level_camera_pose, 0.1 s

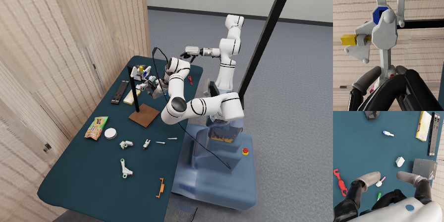R 128 815 1163, -54 82 -18, -84 -52 12, 29, tips 14 94 120, 4 122 150, -8 77 94, -25 82 78, -43 76 77. L -116 689 771, -92 1 38, 0 100 -4, 22, tips 18 95 116, 44 116 141, 34 76 79, 51 74 70, 61 81 51. Camera 1053, 0 76 64, 100 0 0
R532704541446582482416448512029t500500500i500500500m500500500r500500500l500500500 L471672443408501538500600496022t500500500i500500500m500500500r500500500l500500500

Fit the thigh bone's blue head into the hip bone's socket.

R532704541446582482416448512036i500499500 L469671447408500540499600497000
